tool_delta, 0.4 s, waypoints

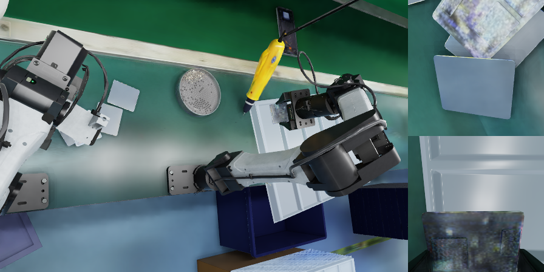R 657 626 226, 12 99 10, 25 7 -96, 57. L 54 648 158, 20 96 19, -34 25 -91, 94. Camera 702, 52 84 18, 85 -53 0

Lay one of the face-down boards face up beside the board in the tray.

R506502517498494500494 L504495518488503499499
